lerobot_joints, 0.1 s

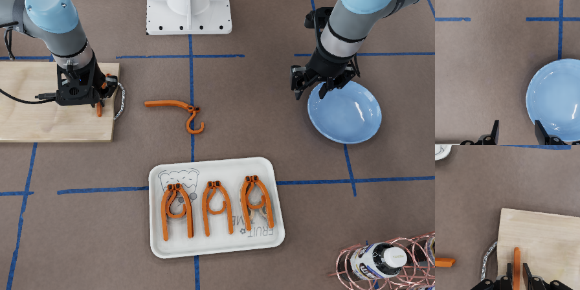R joints 30 -72 106 -84 109 63, 375 -243 47, 0 0 -100, 6 -100 0, 21. L joints -39 -109 -112 -90 -116 118, 421 278 130, 1 -1 -100, 0 100 -1, 56. Camera 857 -12 814, -41 8 -91, 7 100 6
{"right_j1.pos": 30.2, "right_j2.pos": -71.9, "right_j3.pos": 106.1, "right_j4.pos": -83.7, "right_j5.pos": 109.1, "right_j6.pos": 63.0, "right_grip.pos": 24, "left_j1.pos": -38.9, "left_j2.pos": -109.2, "left_j3.pos": -111.7, "left_j4.pos": -90.5, "left_j5.pos": -115.8, "left_j6.pos": 117.6, "left_grip.pos": 64}

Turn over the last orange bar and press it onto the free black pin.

{"right_j1.pos": 30.2, "right_j2.pos": -71.9, "right_j3.pos": 105.2, "right_j4.pos": -82.7, "right_j5.pos": 109.1, "right_j6.pos": 62.9, "right_grip.pos": 25, "left_j1.pos": -38.6, "left_j2.pos": -103.8, "left_j3.pos": -113.0, "left_j4.pos": -115.5, "left_j5.pos": -116.4, "left_j6.pos": 96.5, "left_grip.pos": 50}
